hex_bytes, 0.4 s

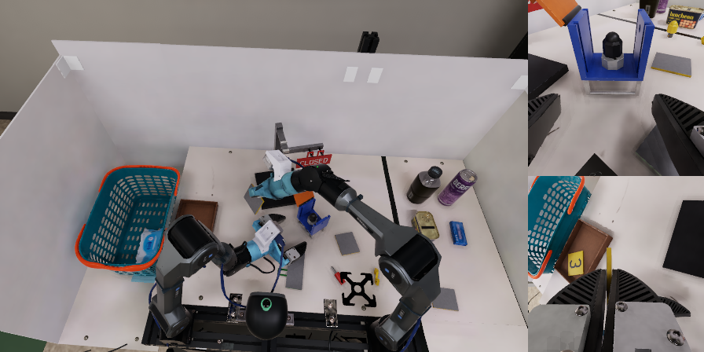R -13 768 472, -60 75 27, 77 45 45, 5. L 98 912 414, 78 34 53, 56 0 -83, 96. Camera 952, 1 82 57, 100 -1 0

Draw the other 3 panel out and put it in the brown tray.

81169C9FD8717FB841FFF800800800800800800000
